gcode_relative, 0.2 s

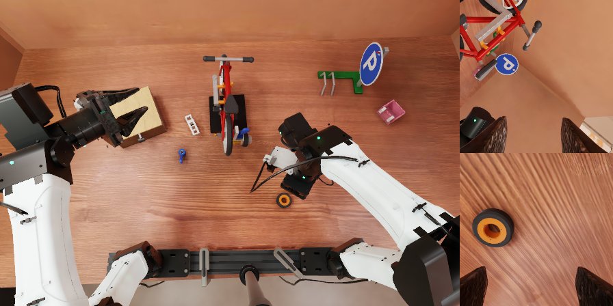R 208 -146 86, -6 -1 -100, 85 -53 -5, 64. L 326 215 331, 65 -70 -30, 58 20 79, 41. Camera 60 23 786, 32 2 -95, -1 -100 -2

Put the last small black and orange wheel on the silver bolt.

T1 G91 G1 X-21.7 Y11.1 Z-13.7 A-0.6 B-1.4 C2.4 S63.6
T2 G91 G1 X0.0 Y0.0 Z0.0 A0.0 B0.0 C0.0 S41.7
